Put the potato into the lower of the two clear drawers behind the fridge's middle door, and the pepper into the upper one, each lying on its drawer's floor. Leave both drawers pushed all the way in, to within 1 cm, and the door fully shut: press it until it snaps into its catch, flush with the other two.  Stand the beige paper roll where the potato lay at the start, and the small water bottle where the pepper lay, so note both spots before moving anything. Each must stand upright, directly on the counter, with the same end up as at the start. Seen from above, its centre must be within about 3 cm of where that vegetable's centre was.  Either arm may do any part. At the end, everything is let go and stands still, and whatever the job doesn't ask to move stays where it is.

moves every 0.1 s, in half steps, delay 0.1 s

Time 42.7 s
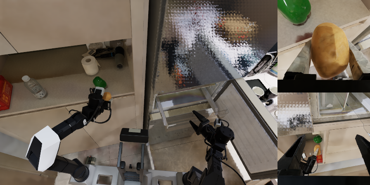C555 R571685338454518587507598483090 L454681364518554582598500479060

R420470471514482503500 L577502483500528500490
R418472469514482503500 L575502483500526502490
R416472467512482503500 L577500483500526500490
R414474465512482505500 L579500483500526500490
R412474465512482505500 L577500485502524500490
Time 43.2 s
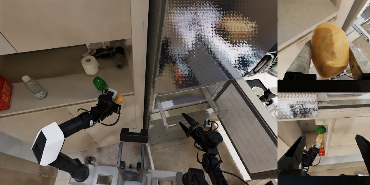C555 R557682334448512585506599490090 L470681361534554577592500460060

R412478465512480507500 L577500485502524500490
R418478469512480507500 L577500485502524500490
R426480475510482507500 L577500485502524500490
R437486482506486506500 L579500483502524498490
R449486485506488506500 L577500483502524498490
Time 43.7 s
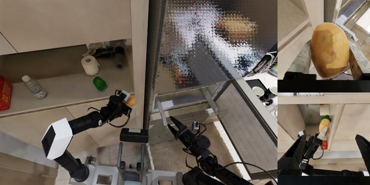C555 R540679329442504581503600497090 L488680357548553569582501442060

R461486490504490506500 L575500485502524498490
R472486494504492506500 L565500488502520498490
R480486495504494506500 L550500491502514500490
R486486495504496506500 L540500493502510500490
R490486495504496504500 L536500494502510498490
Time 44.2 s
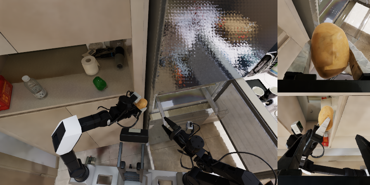C555 R532680328438502579502600498090 L505680353561551561571500429060

R490484495504496504500 L532502494502510500490
R492484495504496506500 L526502494502508500490
R492482495504496506500 L522500497502506500490
R494484496502496506500 L520502497500506500490
R494484496502496504500 L516502497
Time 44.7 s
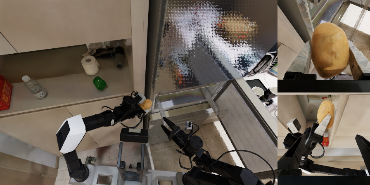C555 R531680328438502579502600499090 L511680352565550557566500425060

R490484497504496506500 L510502497
R486484495504496506500 L504502500
R486488497502496504500
R488490497
R492488499 L500504500
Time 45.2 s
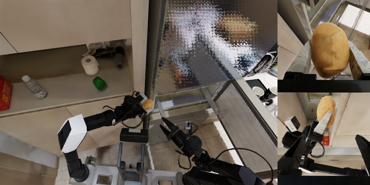C555 R529679328437501578501600499090 L512679352566550557565500424060

R496488498
R498486498
R498486498
R498488498
R498490498
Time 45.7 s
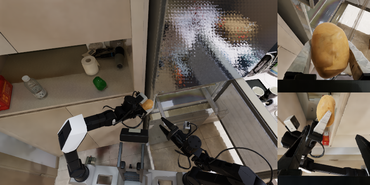C555 R529679328437501578501600499090 L512679352566550556565500424060

R498492498
R498496498
hold
hold
hold
